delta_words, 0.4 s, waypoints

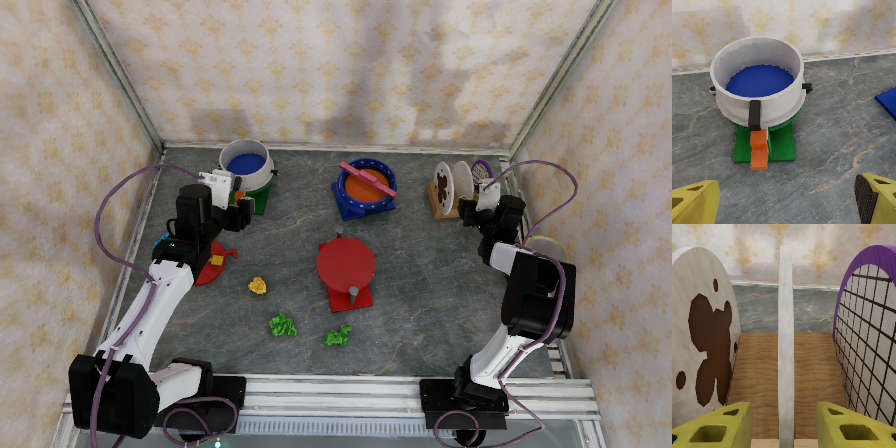R 387 887 594, -9 42 90, 99 -1 11, 26. L -230 766 505, 14 53 84, 99 0 -16, 68. Camera 995, 2 87 50, 100 -2 0

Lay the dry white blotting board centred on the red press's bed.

R right 0 tipaway 0 close 26 L right 0 tipaway 0 open 1
